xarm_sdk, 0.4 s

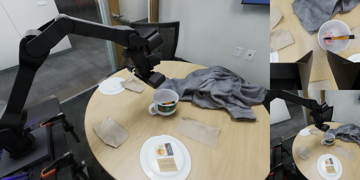R 521 -13 161, 34 4 -94, 10 -100 -1, 30. Camera 239 -421 531, 35 69 -63, 86 -51 -8
arm.set_servo_cartesian([521.3, -13.3, 160.7, -179.6, -20.1, 5.3])
arm.set_gripper_position(297)

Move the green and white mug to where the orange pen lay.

arm.set_servo_cartesian([511.9, -13.1, 170.1, -179.6, -20.2, 5.3])
arm.set_gripper_position(294)
